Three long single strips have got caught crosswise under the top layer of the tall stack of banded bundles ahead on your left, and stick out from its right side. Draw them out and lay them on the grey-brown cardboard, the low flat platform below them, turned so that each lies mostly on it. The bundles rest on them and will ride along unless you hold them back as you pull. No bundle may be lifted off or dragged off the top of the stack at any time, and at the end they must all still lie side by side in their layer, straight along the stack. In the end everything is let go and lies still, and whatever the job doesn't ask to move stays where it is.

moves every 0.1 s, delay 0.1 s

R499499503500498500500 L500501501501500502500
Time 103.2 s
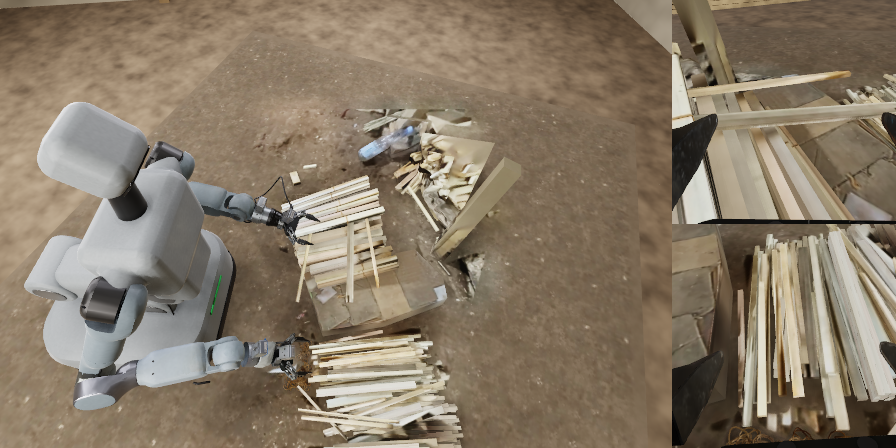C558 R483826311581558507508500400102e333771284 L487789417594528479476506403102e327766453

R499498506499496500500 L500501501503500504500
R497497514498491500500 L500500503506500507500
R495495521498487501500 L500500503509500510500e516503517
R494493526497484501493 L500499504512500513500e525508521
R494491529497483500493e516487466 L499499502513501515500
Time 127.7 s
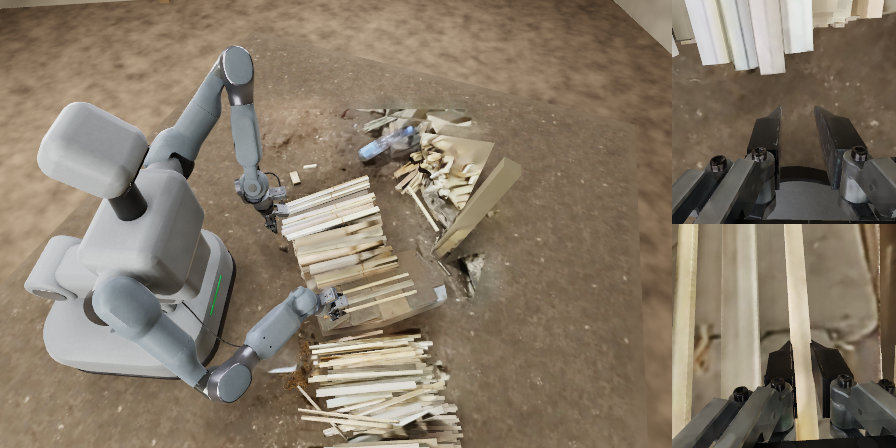C558 R514857361550586514528499404012e423763283 L443806430507600501513500401022e429661483

R500499500500500500518 L502518503
R500499500500500500515 L501529506e509537515
R499499500500500500505e507493497 L501534506e508545518
R500492500e509489494 L502531503
R501485499 L505525503
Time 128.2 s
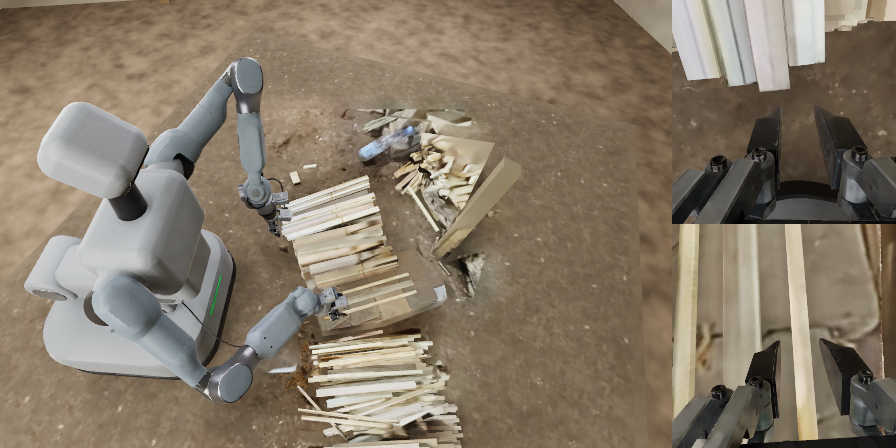C558 R514856361550586513528499404028e424761281 L444818432507600501513500401022e431672487

R495470500 L513515505e499521509
R488460499 L517507508e490517515
R487453500 L522501508
R486454500e503480478 L523499507
R490468501e507480484 L515499505e493508508
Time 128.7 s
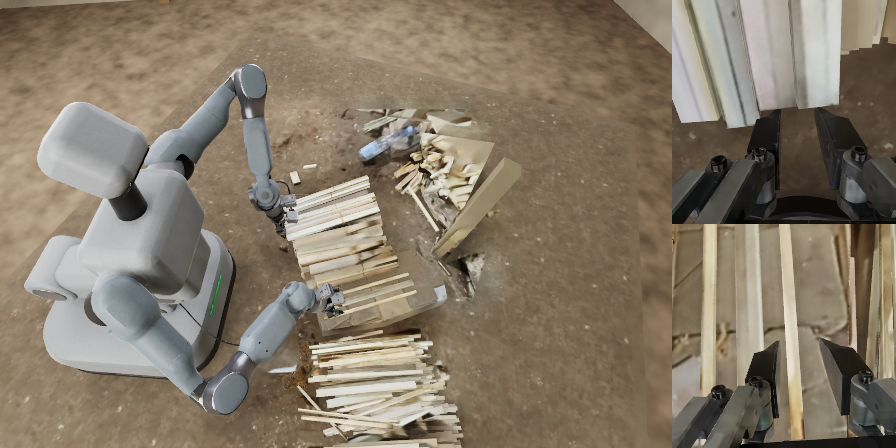C558 R508838359550586513527499404028e424756275 L450822434506600501513500401022e431679490

R496481502 L509499503e491511511
R496495501 L490501498
R497499500 L478502494
R498501500e509487497 L471502500
R498501501e511485497 L472503509e477513519
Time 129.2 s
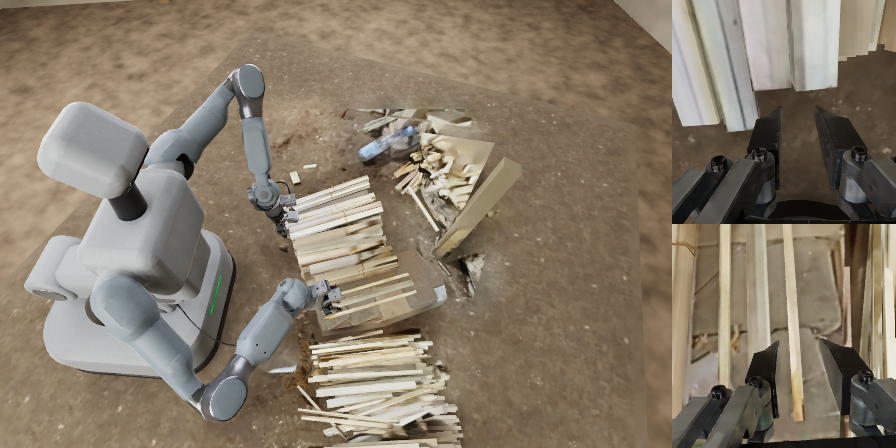C558 R507834360550585514528499404028e426752271 L447821434508600501513500401022e426682494

L481502520e464512525
L487501525
L499500522
Re508488498 L507500515
Re509487498 L515500510
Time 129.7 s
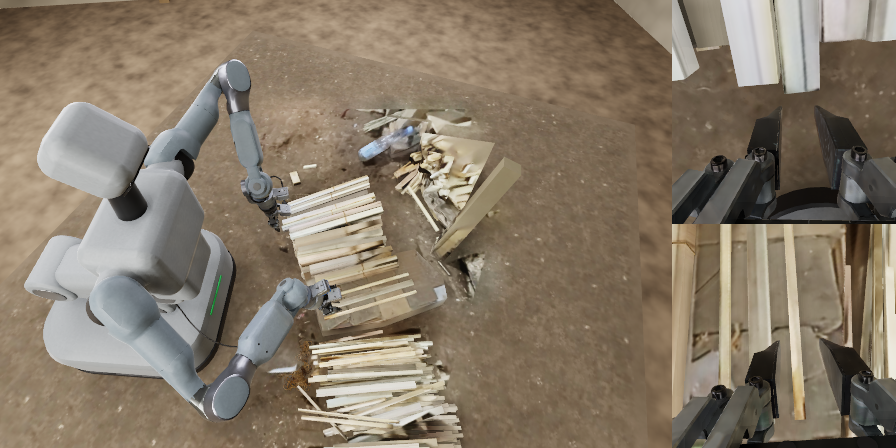C558 R507834360550586514528499404028e428749271 L443822443507600501513500401022e414684502

L516500508
L518499507
L523497509
L519497508e499502501
Re505493499 L510499505e498503502
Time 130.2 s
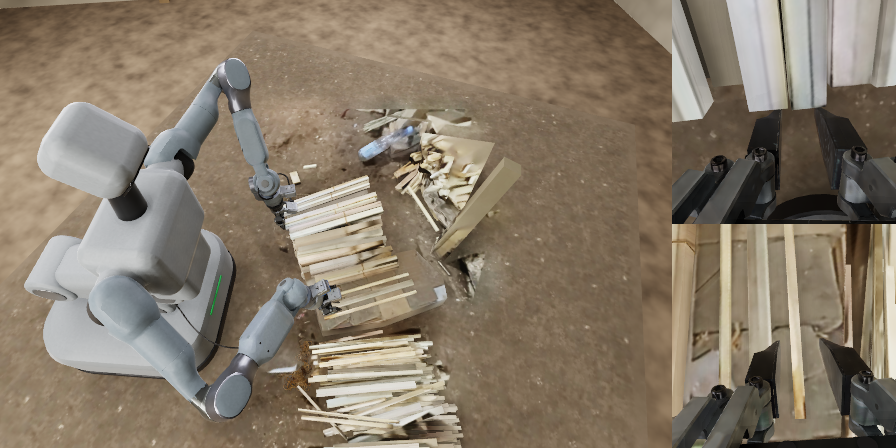C558 R507834360550586513528499404028e430747271 L449821445507600501513500401022e413684502

Re505492499 L497495500
L489491498
L487477496
L489466496
L495464495
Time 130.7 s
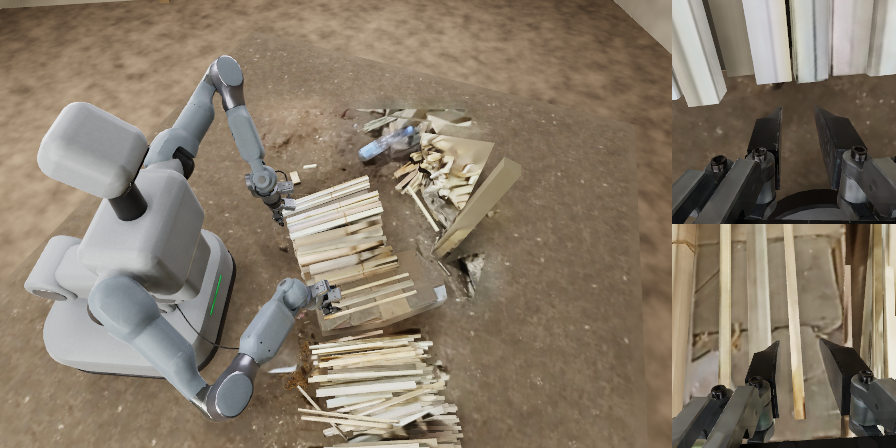C558 R507834359550586513528498404028e432745271 L446813445507600502513501401022e405685506

L498469496e461522513
Re504494499 L500483498e475520508
Re504494499 L501494497
hold
hold
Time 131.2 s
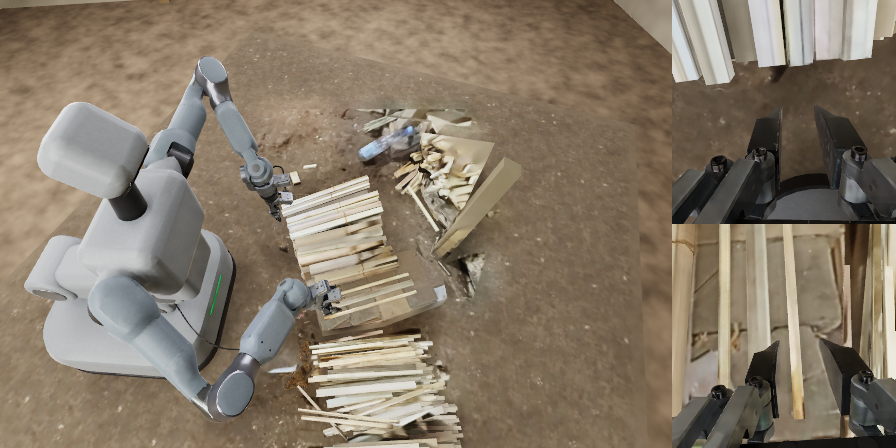C558 R507833359550585513528498404028e432744271 L445805444508600501513500401022e393690509

hold
hold
hold
hold
hold
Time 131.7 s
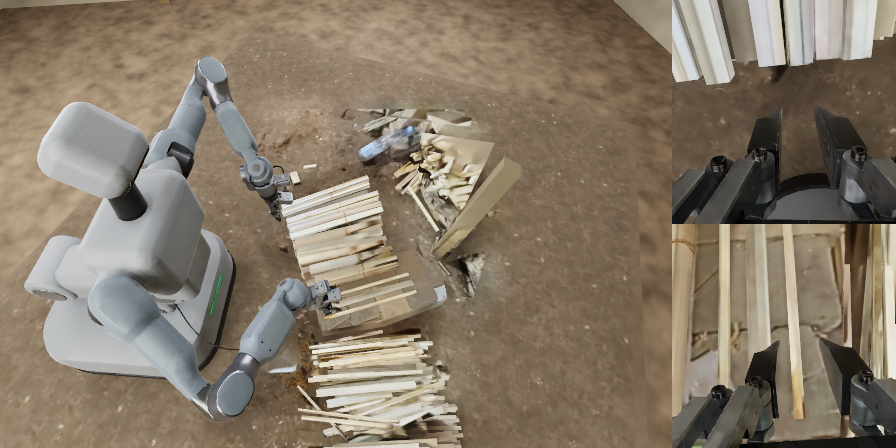C558 R507834359550586513528499404028e432744271 L445805444508600501513500401022e393690509

hold
hold
hold
hold
hold
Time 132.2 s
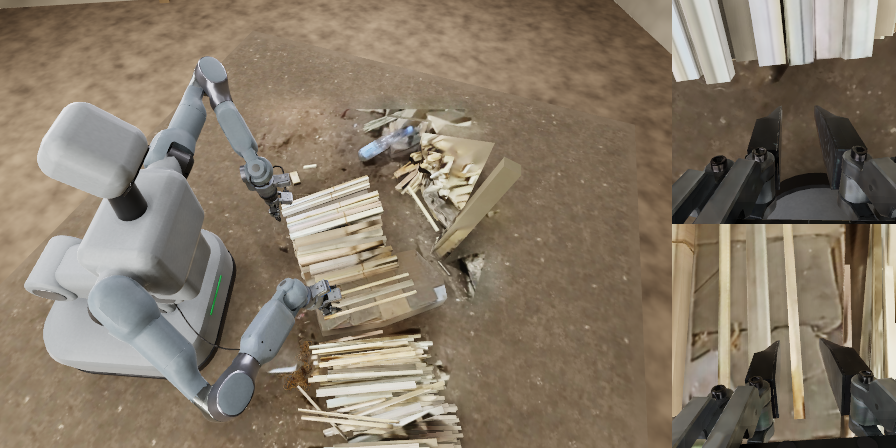C558 R507834359550586513528499404028e433743271 L445805444507600501513500401022e393690509

hold
hold
hold
hold
hold
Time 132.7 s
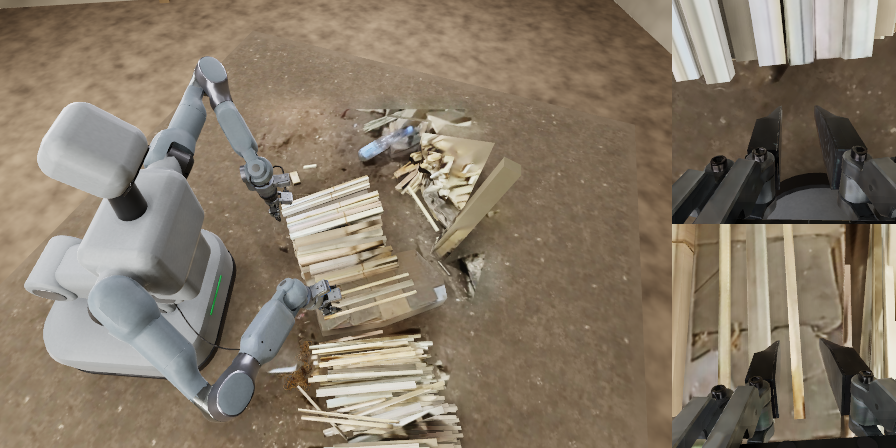C558 R507834359550586513528499404028e433743271 L445805444507600501513500401022e393690509

done
